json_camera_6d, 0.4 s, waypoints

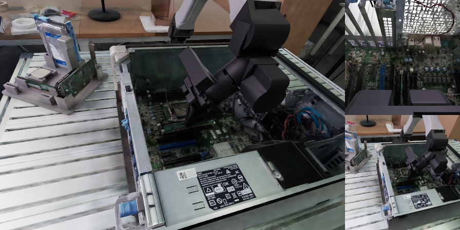R 42 22 466, -73 57 38, -28 -75 60, 0. Camera 398, 11 -69 -71
{"arm": {"position": [0.042, 0.022, 0.466], "rotation": [-0.626, -0.332, -0.706, -0.276, -0.752, 0.598], "gripper": 0.000}}

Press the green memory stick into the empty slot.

{"arm": {"position": [0.041, 0.024, 0.470], "rotation": [-0.626, -0.327, -0.708, -0.276, -0.756, 0.593], "gripper": 0.000}}
